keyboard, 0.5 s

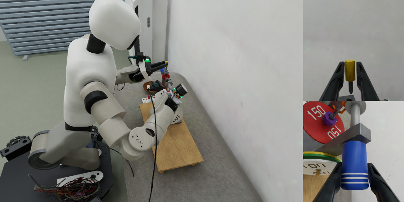R 97 567 665, 26 49 83, 74 -65 15, 31. L 63 495 823, 91 -42 -1, 0 2 -100, 12. Camera 827, 0 66 75, 100 0 0

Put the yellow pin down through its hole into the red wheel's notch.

R> x31 L> f10 x5
